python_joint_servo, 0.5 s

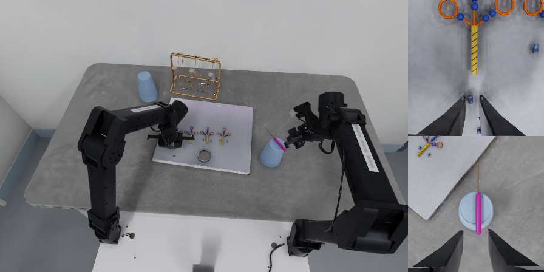R joints -4 74 69 -61 -17 -33, 297 -273 199, 39 26 -88, 54 -84 -1, 23. L joints -26 111 76 -48 -3 -27, 337 144 27, 8 0 -100, 1 -100 0, 12. Camera -166 2 853, 57 2 -82, 6 -100 2
right.servo_j([-0.073, 1.291, 1.204, -1.056, -0.293, -0.572])
right.gripper.move(0.023)
left.servo_j([-0.455, 1.945, 1.320, -0.846, -0.053, -0.467])
left.gripper.move(0.012)

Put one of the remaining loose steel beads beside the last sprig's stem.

right.gripper.move(0.024)
left.servo_j([-0.455, 1.948, 1.310, -0.830, -0.066, -0.484])
left.gripper.move(0.000)
